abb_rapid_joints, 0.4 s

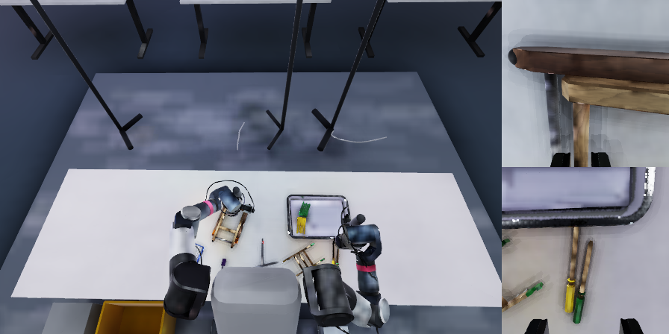R joints -6 -39 -27 -124 -44 109 -84, 238 -416 164, 10 -4 -99, -3 -100 4, 45. L joints -83 35 -85 -56 72 47 147, 472 116 29, 22 -8 -97, -93 29 -23, 10. Camera -103 4 1400, 53 2 -85, 2 -100 -1
T_ROB_R: MoveAbsJ [-5.6,-39.2,-26.9,-123.9,-43.8,108.7,-83.9], vmax, fine, tool0;
T_ROB_R: g_MoveTo 45.4;
T_ROB_L: MoveAbsJ [-82.7,34.6,-84.8,-55.9,72.0,47.1,146.6], vmax, fine, tool0;
T_ROB_L: g_MoveTo 9.8;

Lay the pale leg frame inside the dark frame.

T_ROB_L: MoveAbsJ [-82.3,33.8,-84.7,-54.3,72.2,46.5,147.5], vmax, fine, tool0;
T_ROB_L: g_MoveTo 0.0;
